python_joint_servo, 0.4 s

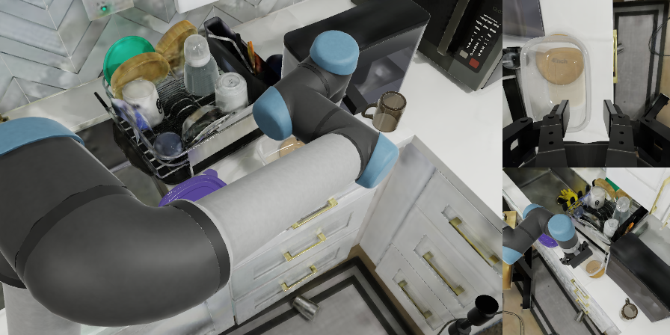R joints -220 -66 89 -116 -83 18, 601 -293 402, 13 6 -99, -84 -53 -14, 35. Camera 25 -220 1144, 56 5 -83, 8 -100 0
arm.servo_j([-3.845, -1.158, 1.551, -2.028, -1.442, 0.307])
arm.gripper.move(0.035)

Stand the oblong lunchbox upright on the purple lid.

arm.servo_j([-3.846, -1.127, 1.569, -2.067, -1.434, 0.297])
